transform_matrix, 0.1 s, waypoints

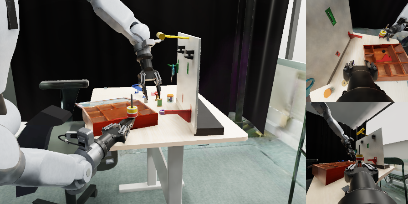R 411 151 64, 63 75 20, 76 -65 0, 16. L 521 361 82, 13 -49 -86, -96 -26 0, 57. Camera 350 -734 406, 15 94 -30, 99 -15 0
right matrix: -0.131 0.763 0.633 0.411 -0.149 -0.647 0.748 0.151 0.980 0.004 0.199 0.064; gripper: 0.016
left matrix: 0.228 -0.965 0.133 0.521 -0.831 -0.264 -0.490 0.361 0.508 0.002 -0.861 0.082; gripper: 0.057

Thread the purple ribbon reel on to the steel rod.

right matrix: -0.133 0.762 0.634 0.411 -0.150 -0.648 0.747 0.152 0.980 0.004 0.200 0.064; gripper: 0.000
left matrix: 0.233 -0.963 0.137 0.562 -0.836 -0.270 -0.478 0.391 0.497 -0.003 -0.868 0.044
